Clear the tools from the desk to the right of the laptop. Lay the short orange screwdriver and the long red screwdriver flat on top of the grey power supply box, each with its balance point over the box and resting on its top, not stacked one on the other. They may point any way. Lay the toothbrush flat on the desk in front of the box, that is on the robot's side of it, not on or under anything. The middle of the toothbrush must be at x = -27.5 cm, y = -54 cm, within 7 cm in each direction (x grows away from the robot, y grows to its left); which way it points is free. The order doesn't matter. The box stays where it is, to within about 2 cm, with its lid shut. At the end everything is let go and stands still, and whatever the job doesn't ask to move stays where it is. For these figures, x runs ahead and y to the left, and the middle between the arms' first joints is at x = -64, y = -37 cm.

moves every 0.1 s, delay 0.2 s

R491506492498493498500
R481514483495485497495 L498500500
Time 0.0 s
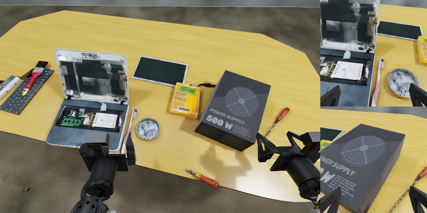C562 R583621290497540592600501503089e583606131 L467622291502539592600496499089e471607132

R479518478493481496490 L498500500
R481519477493481495492
R480517478494482495492
R479517477493482495494
R479517477493482496492
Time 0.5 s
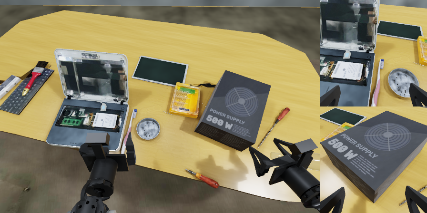C562 R574626283476547585596497529078e596603128 L467622291502539592600496499089e471607132

R480517478494481496495
R481517478494481495492
R481517478494482495494
R482517478494482495491
R482517479494482495495
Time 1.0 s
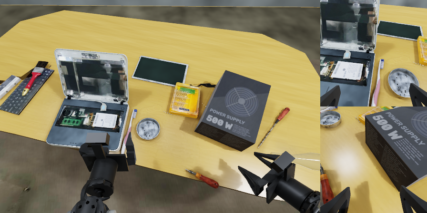C562 R563633272454557568581495558063e615598130 L467622291502539592600496499089e471607132

R485515483494484495492
R488513486495486496494
R490510489496489497500
R495507494498494498500
R496506495498495499495
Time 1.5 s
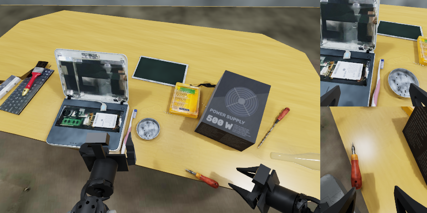C562 R553639262442566547561497579050e629595137 L467622291502539592600496499089e471607132

R494507493498494499495
R494507492498494499500
R496506494498495499500
R496506495498495498500
R497505497499497499500
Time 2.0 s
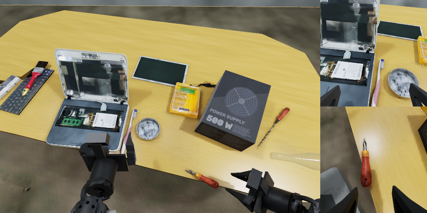C562 R551642259439569540553499585045e633594141 L467622291502539592600496499089e471607132

R497504497499497499500
R496506494498496499500
R497504495498497499500
R500503499
R501503499
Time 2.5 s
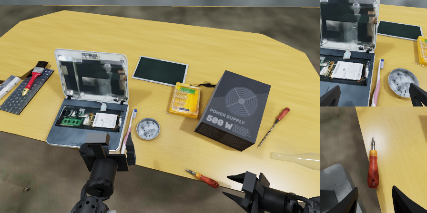C562 R548643257438570534547499588045e635594144 L467622291502539592600496499089e471607132

R500503499
R500503498
R500503498
R500503498
R500503498
R500503498
R500502499
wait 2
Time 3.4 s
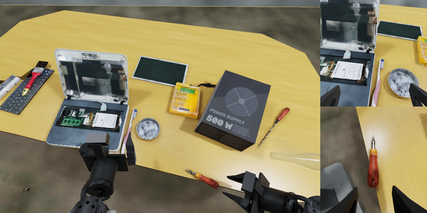C562 R548644257438571534547499588045e635595145 L467622291502539592600496499089e471607132

hold
R489510504500502501500
R481519507500503501500
R479520508500504501500
R485511506
R490508507
R492508508
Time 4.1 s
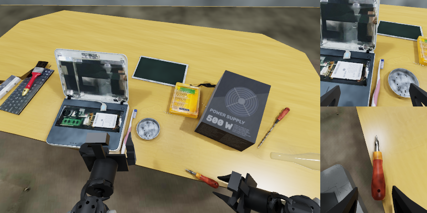C562 R541651258438570535550501587045e629599146 L467622291502539592600496499089e471607132

R493509509
R491507506
R492505505
R495504505
R495504505
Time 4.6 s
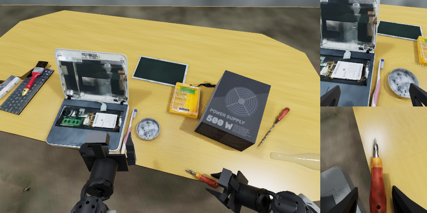C562 R539655261439571535550501587045e626601148 L467622291502539592600496499089e471607132

R494504505
R494504504
R496502503
R498500502501501500460
R499500501501501500460
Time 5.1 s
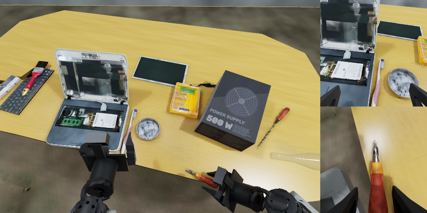C562 R537657262439571535550501586045e624603149 L467622291502539592600496499089e471607132

R499500501500501500472
R499500500500501500486
R499499500500500501486
R499499500500500501486
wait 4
R503486505500498500490
R506472509500495500490
R514466521501490500490
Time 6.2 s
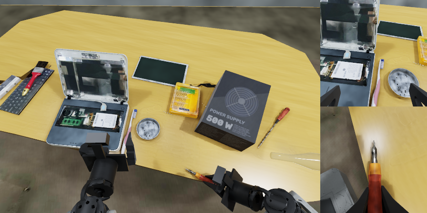C562 R537657262439571535550500586015e624603151 L467622291502539592600496499089e471607132

R523466533503486499490
R528470539503484498490
R521481528503490498490
R519482526502490499490
R512489515500492500490
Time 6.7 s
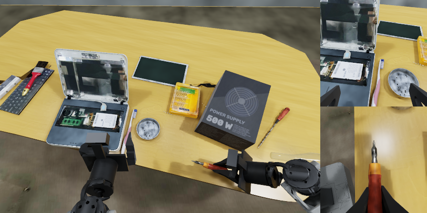C562 R544643272433571522532500595015e635600166 L467622291502539592600496499089e471607132

R515486520500490500490
R514486519501492499490
R518482526502490499490
R513486519502492500490
R516483524502490500490
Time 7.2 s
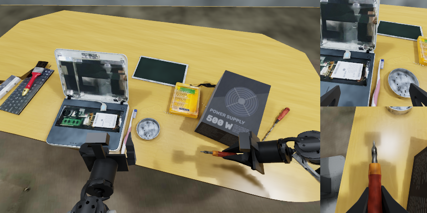C562 R550636280430571509513501599015e642596181 L467622291502539592600496499089e471607132

R513487518501492499490
R517484523501490499490
R513485519501492500490
R516485526501491500490
R519487527501487500490
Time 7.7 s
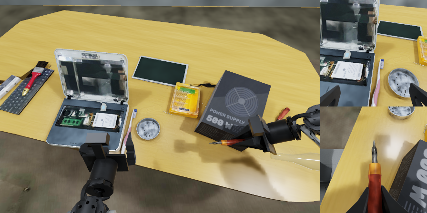C562 R557630289429571497496500600015e645592194 L467622291502539592600496499089e471607132

R519490526501489499490
R518491528502491499490
R515497524501490500490
R513501521500492500490
R508500516500495501490
